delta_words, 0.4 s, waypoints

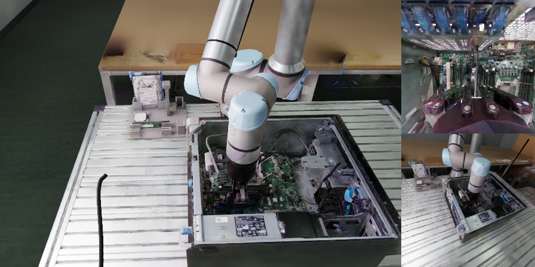R 100 696 528, 0 100 1, -6 -1 100, 16. Camera 764, 0 66 75, 100 0 0

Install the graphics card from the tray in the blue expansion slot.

R down 1 tipaway 0 close 12
